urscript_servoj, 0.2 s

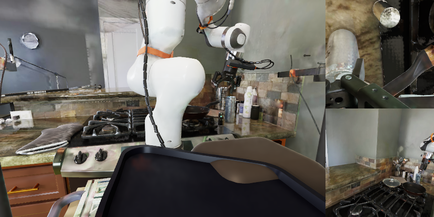R joints -53 6 0 -115 15 117 -55, 379 -415 187, 12 18 -98, 9 98 19, 88. Camera -488 90 295, 96 -18 -20, -18 -98 -2
servoj([-0.9205, 0.1019, 0.0015, -1.9993, 0.2584, 2.0412, -0.9524])
rq_move(0)

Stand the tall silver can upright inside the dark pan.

servoj([-0.9083, 0.1766, 0.0050, -1.9294, 0.2005, 2.1360, -0.9757])
